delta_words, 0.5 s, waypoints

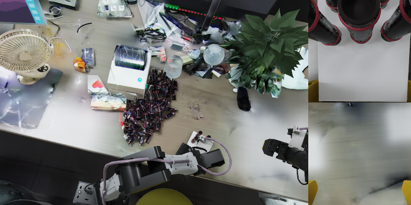R 575 841 233, 13 87 48, 96 1 -27, 93. L 278 1005 240, 20 89 42, 86 4 -51, 87. Camera 1026, 10 90 43, 99 -11 0

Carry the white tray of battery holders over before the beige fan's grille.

R right 0 open 1 L right 10 up 25 away 3 tipaway 1 tipright 3 close 14
